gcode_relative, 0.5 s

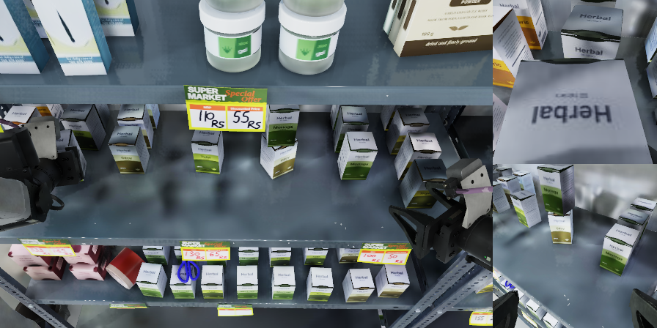R 245 -224 190, 78 54 -32, 57 -82 -1, 78. L 413 422 89, 85 16 -50, 18 -98 -2, 54. Camera -82 34 672, 63 1 -77, 1 -100 0

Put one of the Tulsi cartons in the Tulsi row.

T1 G91 G1 X0.0 Y0.0 Z0.0 A0.0 B0.0 C0.0 S78.5
T2 G91 G1 X7.4 Y6.4 Z-33.3 A-0.7 B0.6 C-2.5 S43.1
